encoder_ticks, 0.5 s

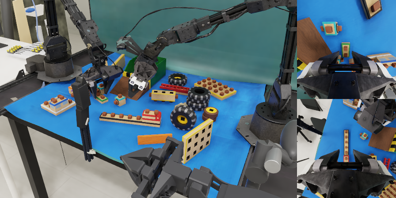R joints 18 6 19 1 35 -1, -139 -31 132, -15 47 -87, 95 32 0, 48. L joints -14 7 36 0 47 3, -73 170 29, 0 1 -100, -95 30 0, 47. Camera -777 -448 546, 75 42 -51, 49 -87 0
2251,2117,2265,2055,2449,2033,48,1891,2124,2462,2051,2587,2087,47

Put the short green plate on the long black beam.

2251,2117,2265,2055,2449,2033,48,1891,2150,2470,2050,2554,2088,48
